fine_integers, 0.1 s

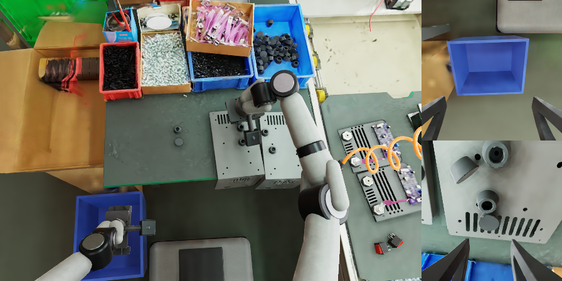R 594 -128 63, 17 2 -99, -17 99 -1, 41. L 274 242 -63, -1 -2 -100, -100 1 1, 89. Base. Camera 228 24 907, 32 -6 -94, -5 -100 5
59411,-12770,6338,-2487,29615,27,4096,27381,24196,-6285,21988,-22151,154,8932,0,0,0

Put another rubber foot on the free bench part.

59476,-12442,6465,-2613,29527,95,4244,27378,24206,-6285,21992,-22150,147,8912,-2,0,7
